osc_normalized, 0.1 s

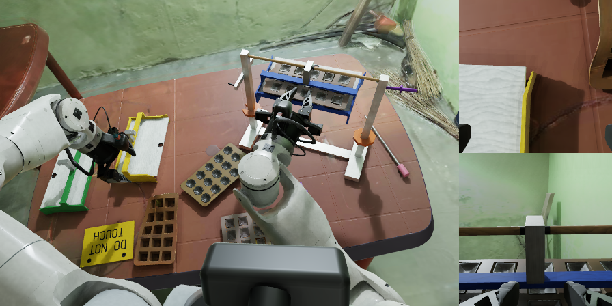R 527 -47 287, 94 -33 -4, -33 -94 0, 29. L 435 425 118, 7 -23 -97, -100 -6 -6, 82. Camera -4 -11 851, 54 17 -82, 9 -99 -14

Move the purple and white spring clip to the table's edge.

[0.013, 0.032, 0.004, -0.046, -0.050, 0.054, 0.28, 0.000, 0.000, 0.000, 0.000, 0.000, 0.000, -0.99]
